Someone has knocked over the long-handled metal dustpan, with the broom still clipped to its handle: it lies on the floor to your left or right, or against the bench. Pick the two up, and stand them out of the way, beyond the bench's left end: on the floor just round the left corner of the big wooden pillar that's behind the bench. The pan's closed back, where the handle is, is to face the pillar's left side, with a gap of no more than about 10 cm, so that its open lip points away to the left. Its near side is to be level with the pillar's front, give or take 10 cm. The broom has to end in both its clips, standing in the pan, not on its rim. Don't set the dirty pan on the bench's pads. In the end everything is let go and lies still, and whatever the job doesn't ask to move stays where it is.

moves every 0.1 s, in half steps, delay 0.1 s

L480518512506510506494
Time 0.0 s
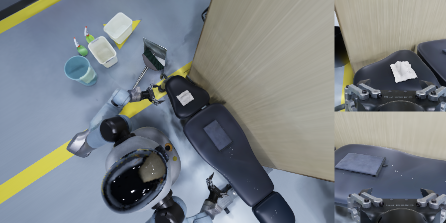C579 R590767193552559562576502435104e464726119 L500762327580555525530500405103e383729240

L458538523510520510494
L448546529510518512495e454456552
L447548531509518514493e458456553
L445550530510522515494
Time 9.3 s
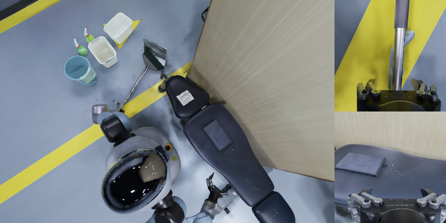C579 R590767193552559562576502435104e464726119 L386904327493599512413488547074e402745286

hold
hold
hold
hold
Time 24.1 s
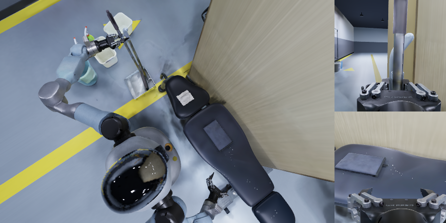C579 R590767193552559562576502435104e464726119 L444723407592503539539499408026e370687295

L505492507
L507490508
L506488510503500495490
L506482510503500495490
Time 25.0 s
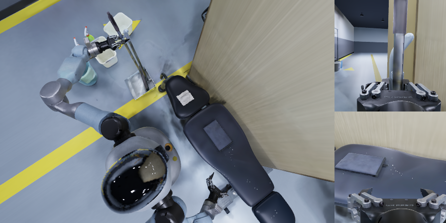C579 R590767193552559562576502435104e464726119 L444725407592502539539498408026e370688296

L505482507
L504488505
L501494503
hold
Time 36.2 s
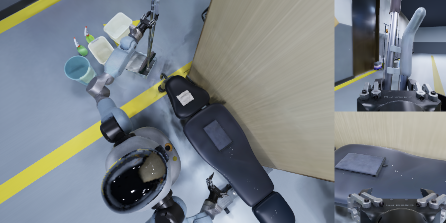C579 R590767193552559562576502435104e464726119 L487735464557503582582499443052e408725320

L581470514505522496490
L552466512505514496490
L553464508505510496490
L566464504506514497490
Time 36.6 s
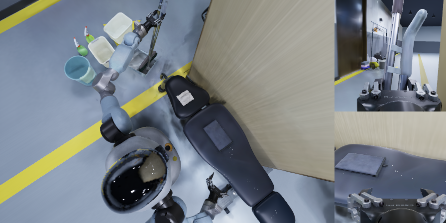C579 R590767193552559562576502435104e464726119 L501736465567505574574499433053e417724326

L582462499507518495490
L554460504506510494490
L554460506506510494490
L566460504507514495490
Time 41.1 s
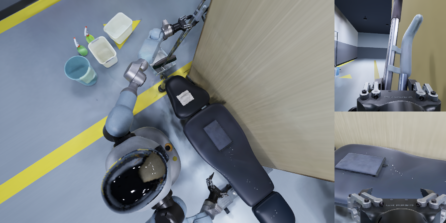C579 R590767193552559562576502435104e464726119 L556737452590496543543497410053e460717337

L492534498495500504490
L492534498495500504490
L493534496497500505490
L494536494496500507490
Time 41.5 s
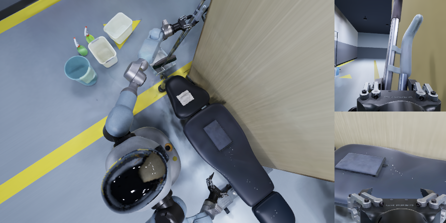C579 R590767193552559562576502435104e464726119 L555737453590496543543497410053e460717337

L494536494496500507490
L494534494497500505490
L493534496495500504490
L493534496495500504490
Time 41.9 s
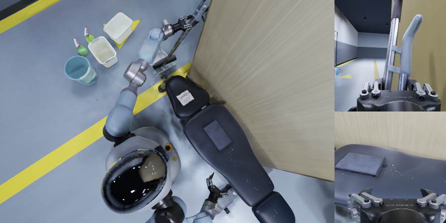C579 R590767193552559562576502435104e464726119 L555737452590496543543497410053e460717337

L493534496496500507490
L493534496496500507490
L493534496497500505490
L493534496497500505490
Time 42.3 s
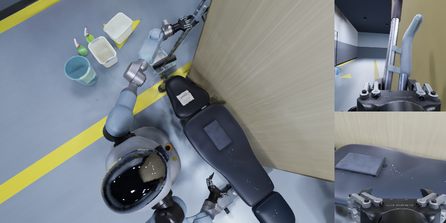C579 R590767193552559562576502435104e464726119 L555737452590496543543497410053e460717337

L493534496495500504490
L493534496494500506490
L493534496496500507490
L493534496497500505490
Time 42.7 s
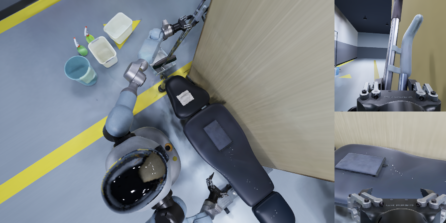C579 R590767193552559562576502435104e464726119 L556737452590497543543497410053e460717337

L492534498497500505490
L492534498497500505490
L495534497496500507490
L496534495496500507490
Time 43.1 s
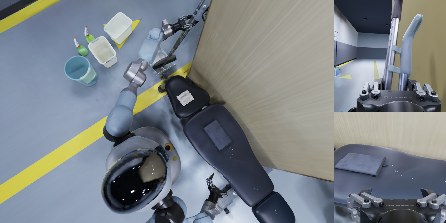C579 R590767193552559562576502435104e464726119 L555737453590496543543497410053e460717337

L496534495496500507490
L494534494497500505490
L493534496497500505490
L493534496497500505490
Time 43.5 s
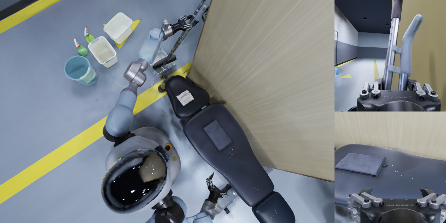C579 R590767193552559562576502435104e464726119 L555737453590496543543497410053e460717337

L493534496496500507490
L493534496496500507490
L493534496497500505490
L493534496497500505490
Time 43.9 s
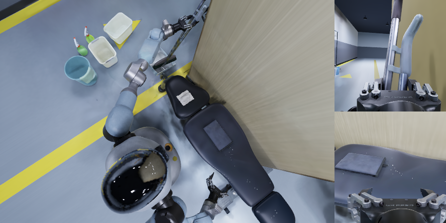C579 R590767193552559562576502435104e464726119 L556737452590496543543497410053e460717337

L493534496497500505490
L493534496496500507490
L493534496494500506490
L476528494496500507490
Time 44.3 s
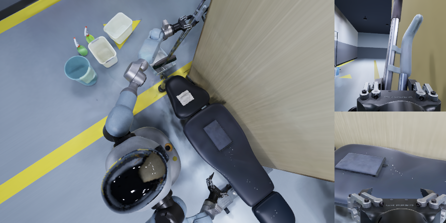C579 R590767193552559562576502435104e464726119 L556737452590497543543497410053e458718337

L458520493497500505490
L436516493
L425514492
L445516493499500506490
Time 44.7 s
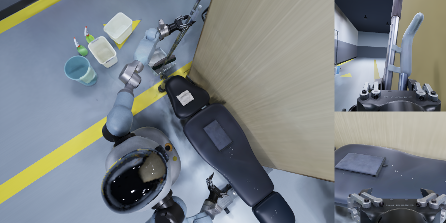C579 R590767193552559562576502435104e464726119 L545736452590497543543496410052e450721335

L447516492
L438514489
L431514493
L434514492
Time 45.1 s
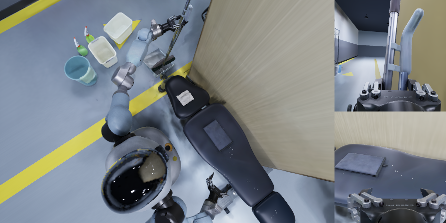C579 R590767193552559562576502435104e464726119 L532736451590498543543496410052e437723333

L432514491
L429514494
L430514492
L429514489
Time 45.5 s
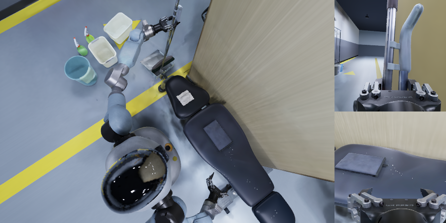C579 R590767193552559562576502435104e464726119 L519737449590499543543496410051e428724331

L432514491
L431514493
L430514492
L435514495
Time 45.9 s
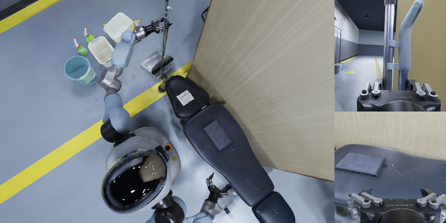C579 R590767193552559562576502435104e464726119 L505738448590499543543495410050e420723329

L437512496
L435510495
L449502498
L469492499504498505490e486502492
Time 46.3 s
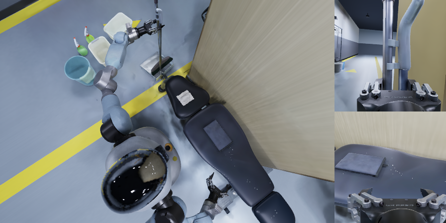C579 R590767193552559562576502435104e464726119 L495740447590500543543495410050e416722327

L486464501e483498493
L493436505
L496392507505500498490
L502350505509502496490
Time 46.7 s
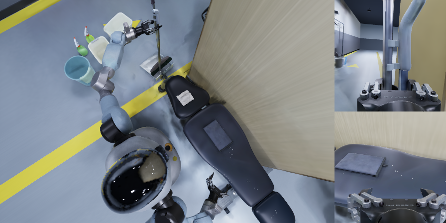C579 R590767193552559562576502435104e464726119 L493738446590505544544493410050e412721326

L504372505512502495490
L505420503514500496490
L504462502509500496490
L503464499507502495490
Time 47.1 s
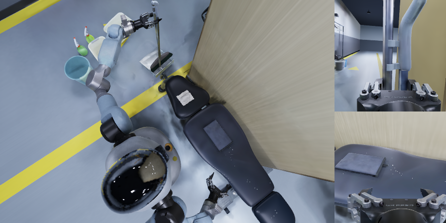C579 R590767193552559562576502435104e464726119 L493727446590504544544495410050e408718326

L501456503507500495490
L502452505509500496490
L503460504507500495490
L501478503
